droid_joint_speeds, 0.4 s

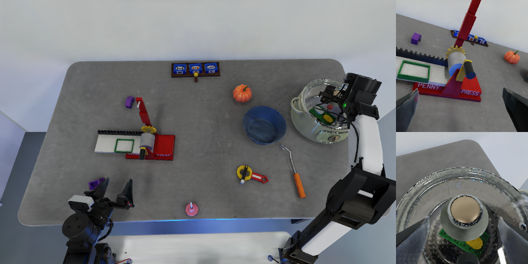R joints -22 105 93 -26 -1 1, 498 -517 214, 70 -31 -65, -40 -92 0, 71. L joints -1 -1 8 -19 15 -18, 223 247 163, 93 -29 -23, -19 -91 37, 88. Camera -2 3 914, 47 -1 -88, -3 -100 0

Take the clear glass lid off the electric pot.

[0.00, 0.14, 0.00, 0.13, 0.01, 0.03, 0.20, 0.00, 0.00, 0.00, 0.00, 0.00, 0.00, 0.00]
